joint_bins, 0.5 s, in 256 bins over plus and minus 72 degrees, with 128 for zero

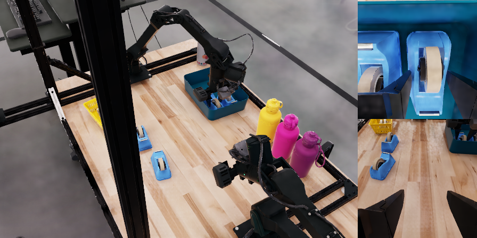R joints -1 14 20 -40 -1 -1, 5 -257 155, 1 83 -56, 100 0 1, 51. L joints 28 126 94 -58 -1 32, 197 93 36, 0 0 -100, -100 6 0, 44. Camera -449 -754 981, 35 62 -70, 87 -49 0

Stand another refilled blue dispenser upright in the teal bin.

128 128 128 128 128 128 168 128 128 128 127 128 128 187
